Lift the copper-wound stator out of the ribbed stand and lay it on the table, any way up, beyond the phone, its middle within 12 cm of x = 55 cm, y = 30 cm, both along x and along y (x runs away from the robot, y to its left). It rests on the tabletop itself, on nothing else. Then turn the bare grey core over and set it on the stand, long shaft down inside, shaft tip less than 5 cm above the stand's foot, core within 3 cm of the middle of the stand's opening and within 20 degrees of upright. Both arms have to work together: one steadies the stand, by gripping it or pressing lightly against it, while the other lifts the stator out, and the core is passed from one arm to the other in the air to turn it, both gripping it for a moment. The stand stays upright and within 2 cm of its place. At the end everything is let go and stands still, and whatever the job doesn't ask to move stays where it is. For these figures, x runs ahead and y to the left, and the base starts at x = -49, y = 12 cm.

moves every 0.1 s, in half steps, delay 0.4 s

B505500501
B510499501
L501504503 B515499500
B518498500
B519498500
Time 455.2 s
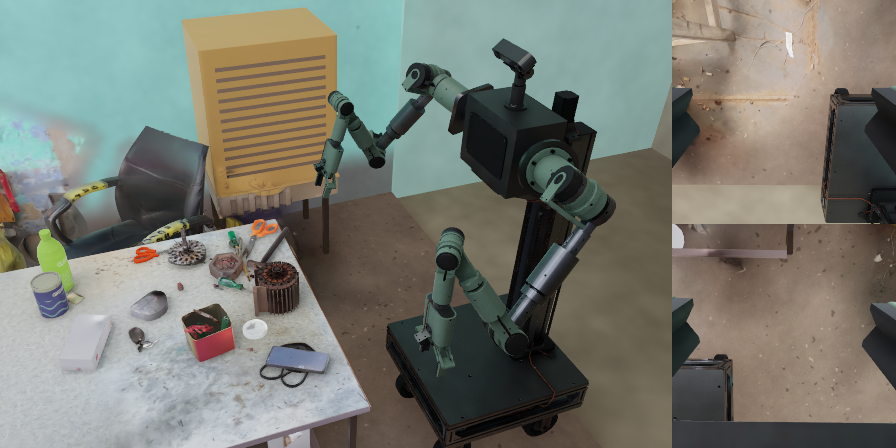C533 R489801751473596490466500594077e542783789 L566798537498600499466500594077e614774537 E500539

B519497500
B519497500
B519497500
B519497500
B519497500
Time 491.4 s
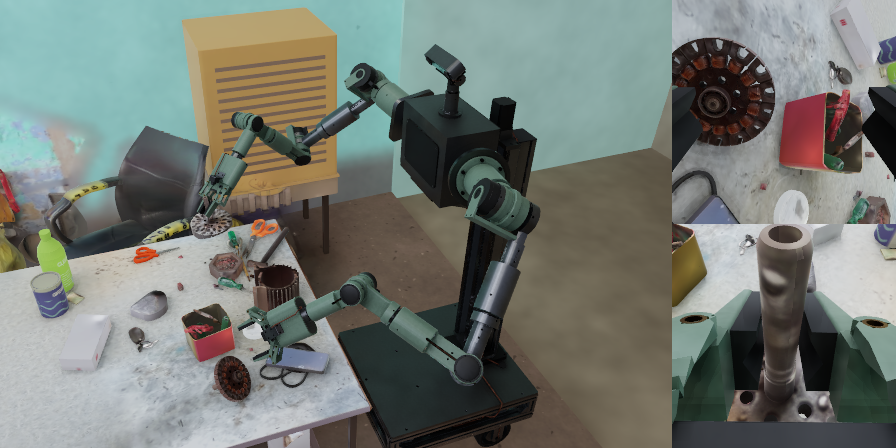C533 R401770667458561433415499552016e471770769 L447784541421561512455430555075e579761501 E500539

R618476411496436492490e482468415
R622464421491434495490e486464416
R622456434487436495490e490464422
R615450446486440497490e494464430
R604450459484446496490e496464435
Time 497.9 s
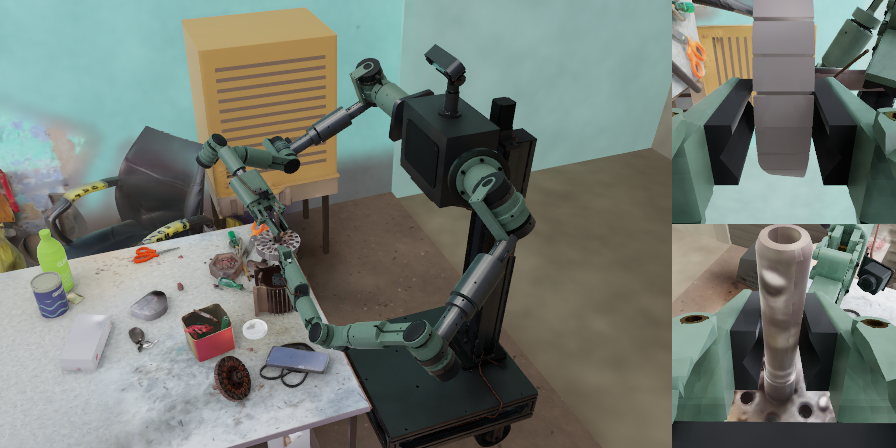C533 R466755626558551437426500432016e464752723 L465770620466499594502400499026e551737500 E500539

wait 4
R500500500500500500520
R500500500500500500520
R500500500500500500518
R499506502502500501505 L500494500
L500496500
hold
hold
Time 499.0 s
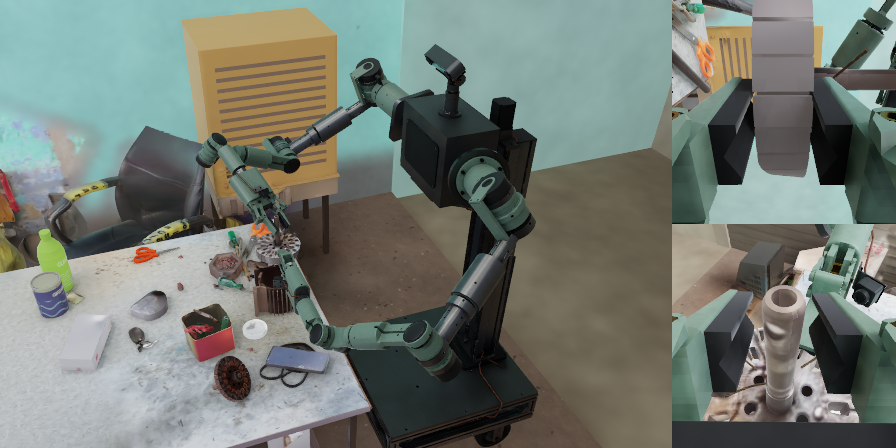C533 R466753626559550436427499432032e464752723 L465773619466501594501400501024e551737500 E500539

R487490512500500500540
R475476527500500500540
R460456547500506500530
R448444562500512500512
R449438571499516502500
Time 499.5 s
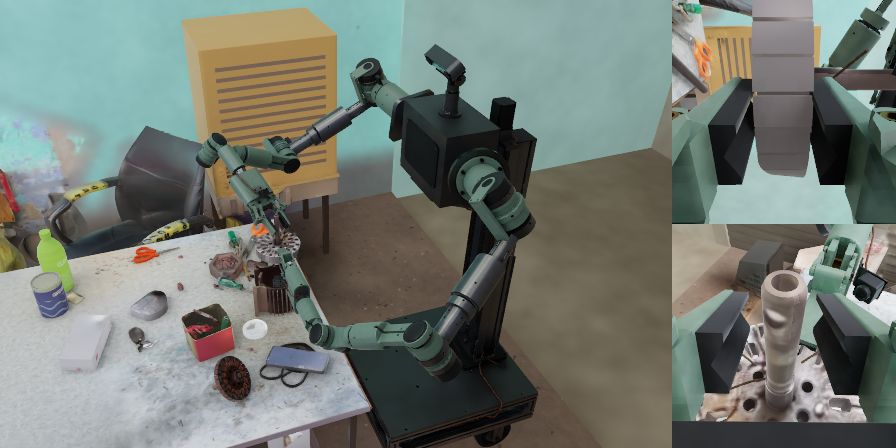C533 R465753626558550436426500432039e463751724 L465772619466500594501400501024e551737500 E500539

R456438573500518500500
R469444561500516500500
R478454548499514502500
R489476524499508502500
R498496506
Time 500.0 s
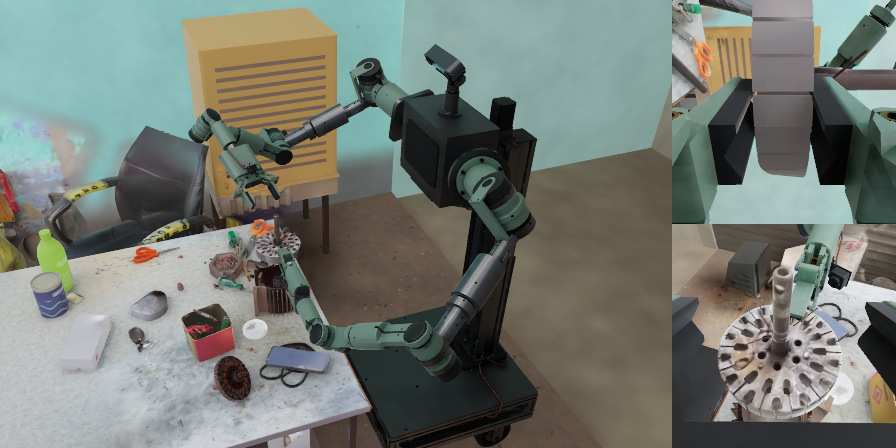C533 R454740640552550431420500440074e457747731 L465772619466500594501400501024e552737500 E500539

hold
hold
L500500500492498523490
L500500500484498545490
L500502500475498568490
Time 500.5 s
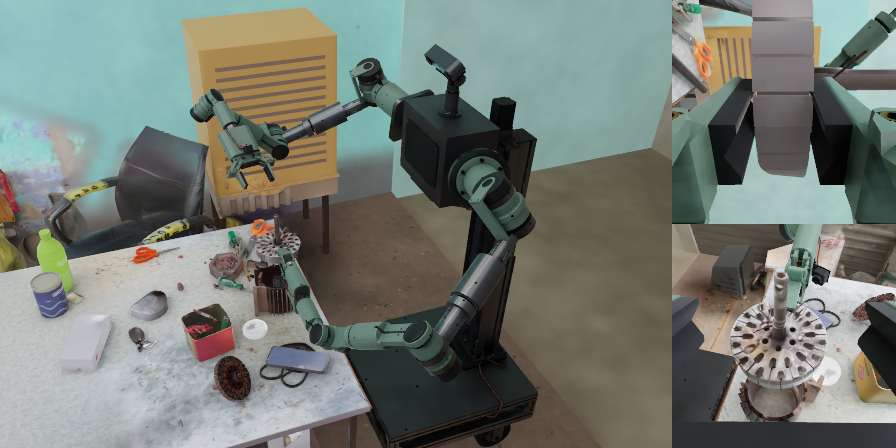C533 R450732649546550427415499447074e455746737 L465772619466500594501400501024e552738500 E500539

L500502500469498586490
L500502500467498590490
L500502500466498594490
L502504501465498596490
L502504501465498596490
L500502500466498594490
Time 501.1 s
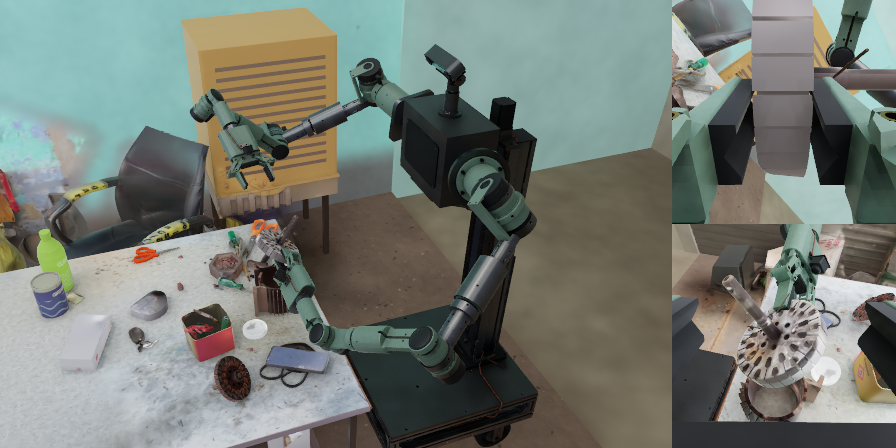C533 R450732649546550427415499447074e455746737 L465771619465500594559422521024e555743501 E500539

L499502502466496594490
L500502500465496596490
L500502500465498596490
L500502500466498594490
L500502500467498592490
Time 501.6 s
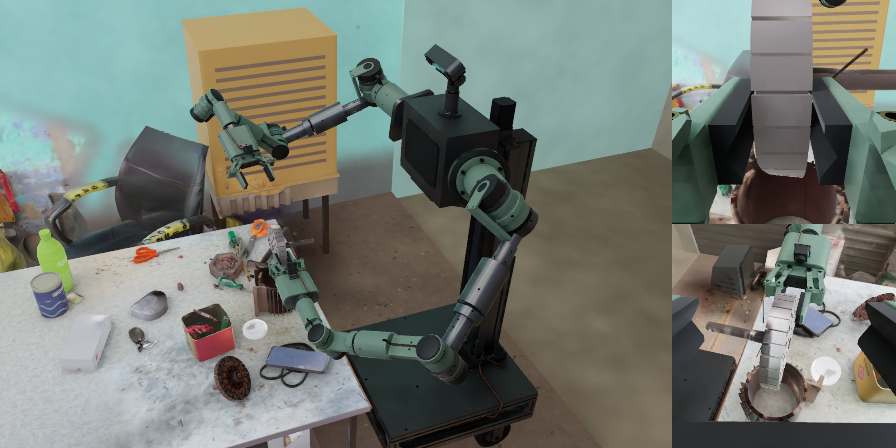C533 R450732649546550427415499447074e455746737 L465772619466500594593513534024e560752504 E500539

L500502500469498586490
L499500502471496579490
L499500502478498560490
L498502499484498543490
L498502499492498523490
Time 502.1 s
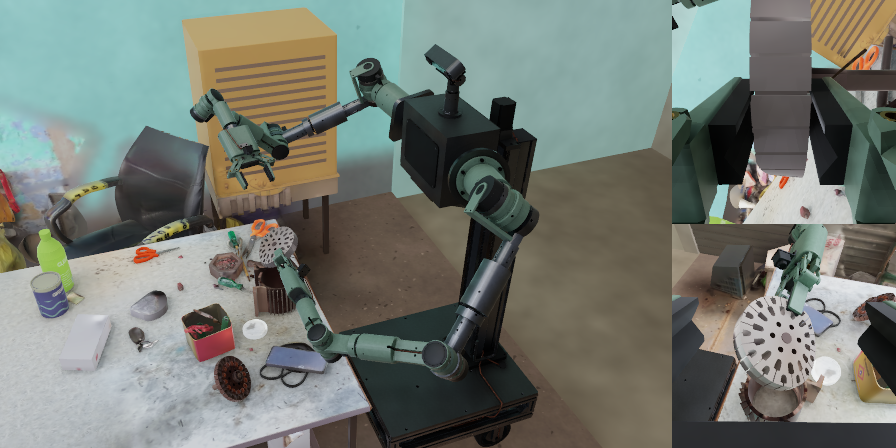C533 R450732649546550427415499447074e455746737 L465772619466500594540590515024e564760508 E500539

hold
hold
hold
L498518499e498504506
L497564497499500497490e497514520
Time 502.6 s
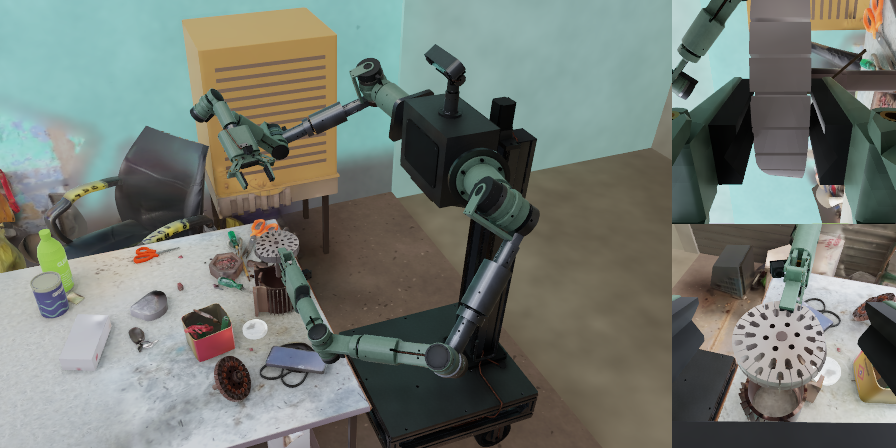C533 R450732649546550427415499447074e455746737 L465772620466500594498600500024e566764511 E500539

L499610496e496526535
L506626496499500497490e496530541
L511612498e497526537
L509572499499500497490e499518527
L504526499e500508511
hold
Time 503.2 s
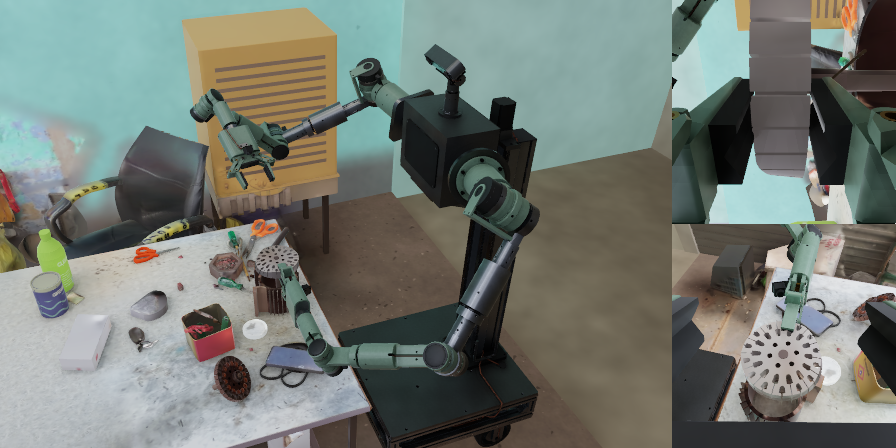C533 R450732649546550427415499447074e455746737 L465788618466501594499600499024e565767515 E500539

hold
hold
hold
L500506500
L500512500
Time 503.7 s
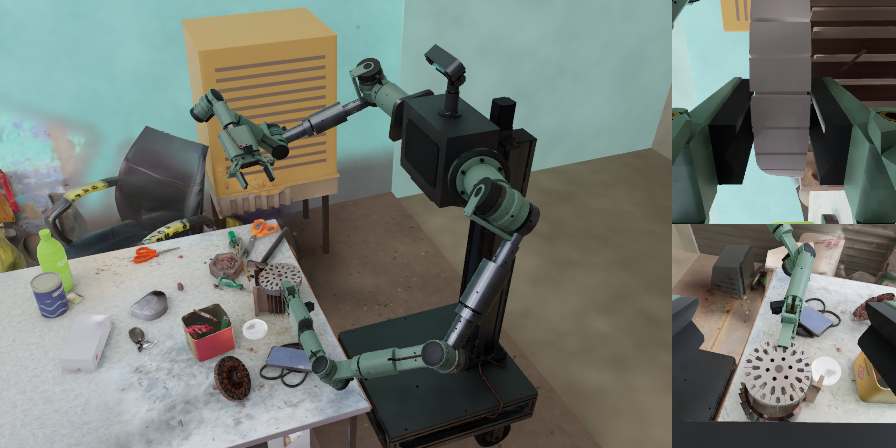C533 R450732649546550427415499447074e455746737 L466801618466502594500600498024e565770520 E500539

L499514502
L499514502
L502510501500500500526
L502508501498500499526
L501508498498500499523
L501506496498500499507
L507506488
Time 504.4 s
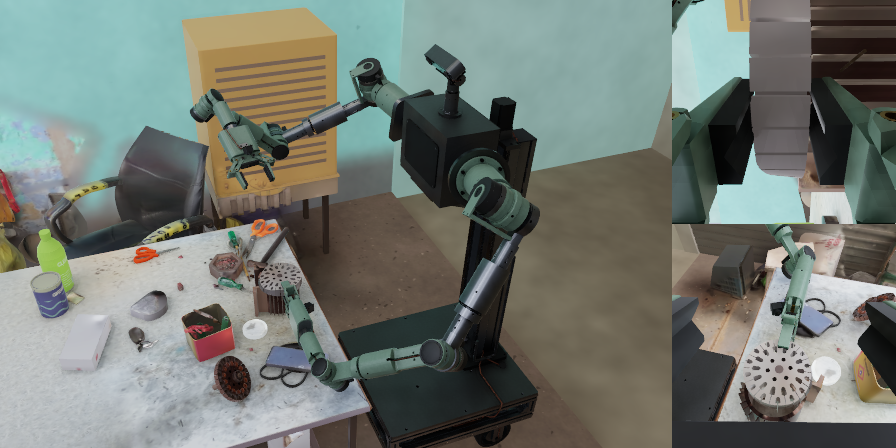C533 R450732649546550427415499447074e455746737 L466801618466500594500600500025e565771522 E500539

L509506476
L510506472
L510506474
L506506483
L506504483
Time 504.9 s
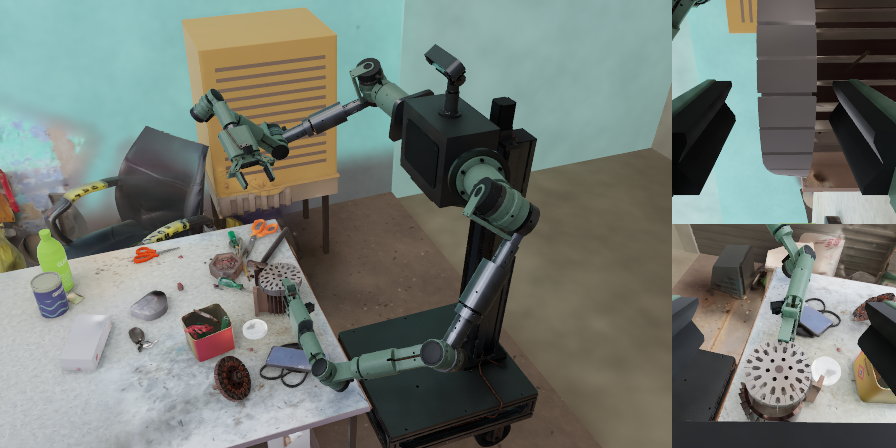C533 R450732649546550427415499447074e455746737 L467801617466500594499600500048e565771521 E500539

L510500478
L511500476
L505490485
L503480492
L499478502
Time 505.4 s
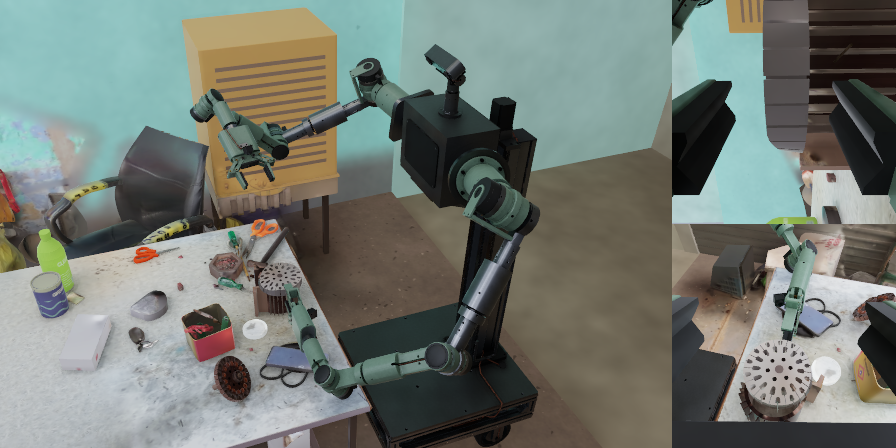C533 R450732649546550427415499447074e455746737 L469801611466500594499600499048e567770517 E500539

L497478509
L494490517
L492502523
L492506523
L491506524
